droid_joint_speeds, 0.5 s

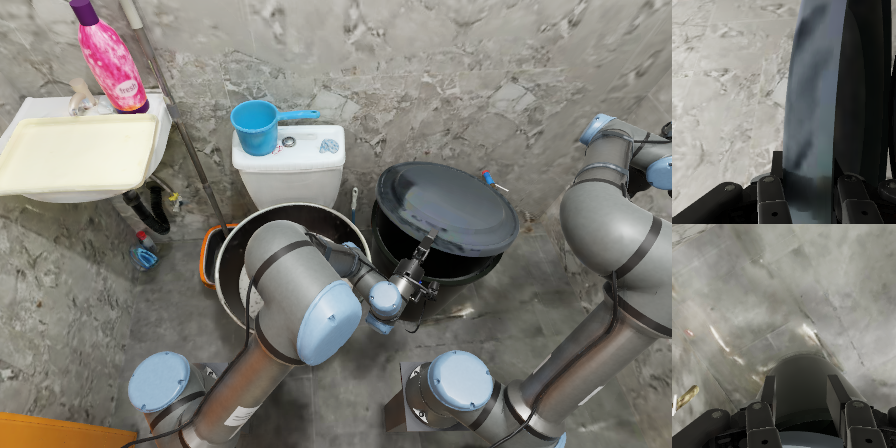R joints -128 -120 -74 -76 90 76, 469 -833 786, 0 0 -100, -91 41 0, 36. L joints -144 -133 -104 -112 -108 -86, 418 -342 709, 80 -57 18, 16 -9 -98, 28. Camera -144 -29 1620, 55 -3 -84, -1 -100 2

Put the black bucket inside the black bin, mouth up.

[0.00, 0.00, 0.00, 0.00, 0.00, 0.00, 0.59, -0.03, -0.25, 0.00, 0.25, -0.03, 0.00, 1.00]
